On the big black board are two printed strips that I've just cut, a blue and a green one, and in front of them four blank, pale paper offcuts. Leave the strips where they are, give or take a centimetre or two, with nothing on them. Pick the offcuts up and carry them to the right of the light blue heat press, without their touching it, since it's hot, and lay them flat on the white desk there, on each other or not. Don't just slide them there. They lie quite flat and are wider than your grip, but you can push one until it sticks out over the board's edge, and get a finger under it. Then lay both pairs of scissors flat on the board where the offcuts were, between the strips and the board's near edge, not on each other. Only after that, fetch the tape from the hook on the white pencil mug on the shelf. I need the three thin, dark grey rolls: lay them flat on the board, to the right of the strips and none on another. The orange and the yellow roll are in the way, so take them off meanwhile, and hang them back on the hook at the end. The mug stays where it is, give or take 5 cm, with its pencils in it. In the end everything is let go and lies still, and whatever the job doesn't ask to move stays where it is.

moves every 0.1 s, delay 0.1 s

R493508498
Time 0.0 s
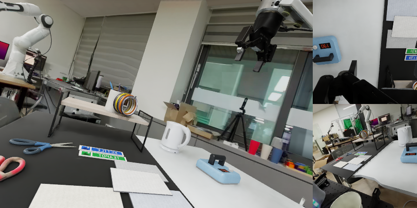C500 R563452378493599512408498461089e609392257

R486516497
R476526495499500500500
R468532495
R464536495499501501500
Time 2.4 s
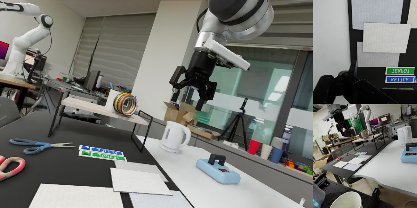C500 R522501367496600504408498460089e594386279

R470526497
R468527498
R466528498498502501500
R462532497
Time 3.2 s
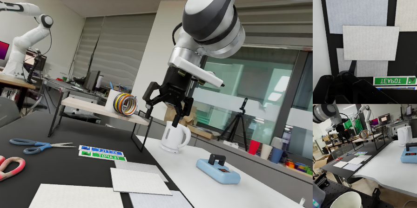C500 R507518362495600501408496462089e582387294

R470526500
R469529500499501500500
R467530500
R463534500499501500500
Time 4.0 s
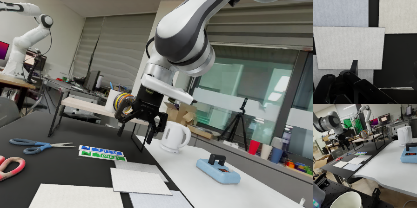C500 R493535359496600498408496462082e569394309

R472528500
R477527501500501501479
R481524503501501500479
R484519504501501500480
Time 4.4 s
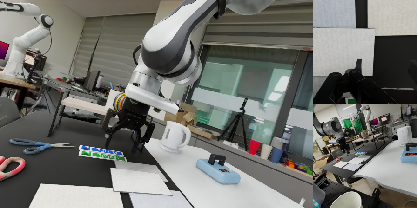C500 R486544356496600497408495462070e563399315

R486517504501501500469
R487515505502501500478
R489513505502501501479
R490512505502501501487
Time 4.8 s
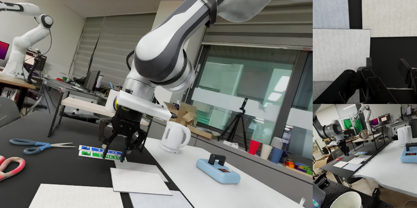C500 R483549355496600496408495462042e559402318

R491510504
R491509505502501500491
R491509505502501500491
R491508505502501500493
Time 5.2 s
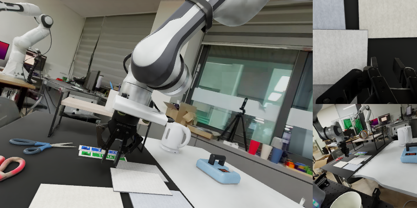C500 R482552355496600496408495462028e557404319

R492506505
R494504505
R495502506
R496501506
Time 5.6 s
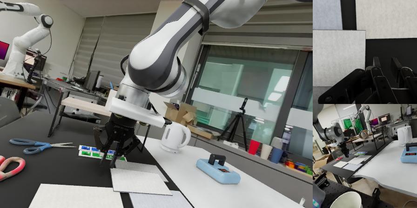C500 R481553355496600496408495462024e556405320

R496501506
R496501506
R496501504
R497501503
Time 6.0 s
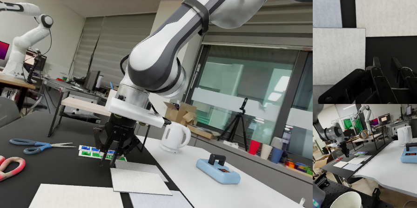C500 R480553356496600497407495463024e555405320

R498501501
hold
hold
hold
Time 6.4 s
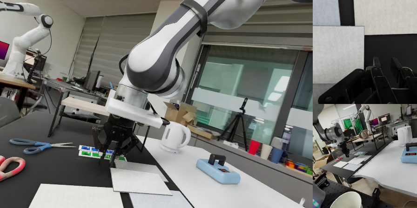C500 R480554356496600498407495463024e555406320

hold
R502508501
R502516502
R502516502
R502518502
R500517502
R500514502
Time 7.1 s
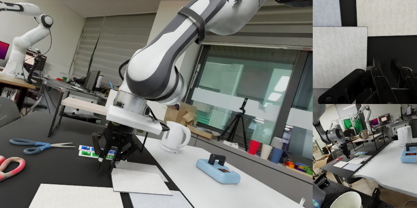C500 R481558357496600498407495463024e553408322

R499513501
R499511500
R499509500
R499507500
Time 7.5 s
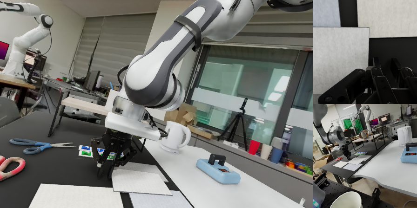C500 R481562357496600498407495463024e551411323

R499506500
R499505500
R499506500
R499506500
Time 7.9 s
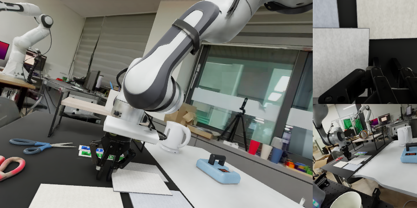C500 R481564357496600498407495463024e550412324

R499505501
R499505500
R500505500
R500505500
R500505500
R500505500
R500505500
R500505500
R500503500
R500501500
R500500500
R500498500
R503498501
R505498502
R512498504
R519498507
R526498508
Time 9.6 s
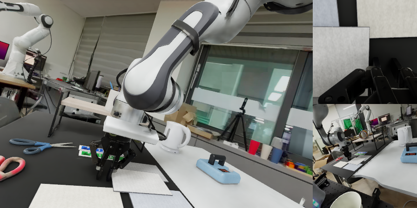C500 R481564358496600498407495463024e550412324

R531498508
R536498507
R538498506
R539498505
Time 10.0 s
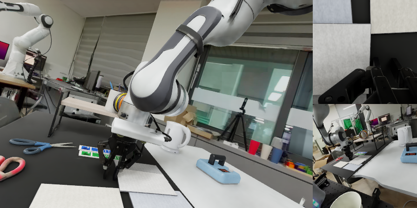C500 R485564361495600499407495465024e552411325

R540498504
R539498503
R537498502
R532498500
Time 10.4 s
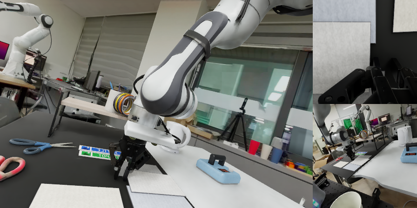C500 R493564365495600499407495465024e556410326

R529498498
R526498497
R525498497
R525498497
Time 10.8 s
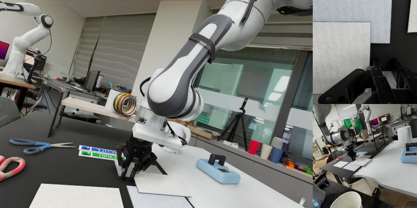C500 R497564366495600499407495464024e558409327

R523498497
R500500500500500500500
hold
R499499499
